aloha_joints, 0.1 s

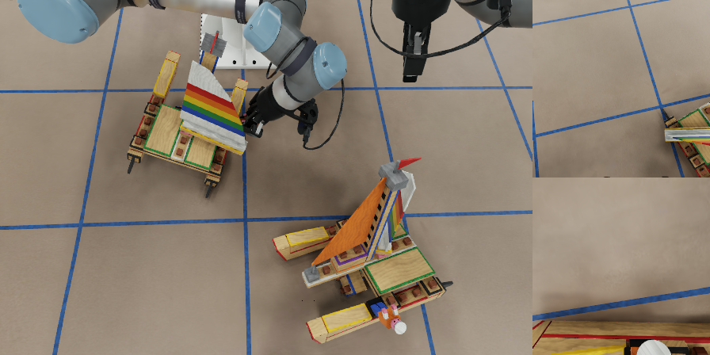R joints 22 -21 65 -124 102 -11, 367 -6 72, -14 -52 -84, 97 -24 -1, 28. L joints -50 -138 -123 -32 -109 -122, 459 276 379, 7 29 -96, 97 -25 0, 46. Camera 851 -9 816, -41 6 -91, 5 100 5
[-0.874, -2.413, -2.152, -0.554, -1.898, -2.130, 0.53, 0.383, -0.367, 1.127, -2.170, 1.785, -0.190, 0.32]

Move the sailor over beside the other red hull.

[-0.874, -2.413, -2.152, -0.554, -1.898, -2.130, 0.53, 0.388, -0.349, 1.141, -2.204, 1.790, -0.197, 0.00]
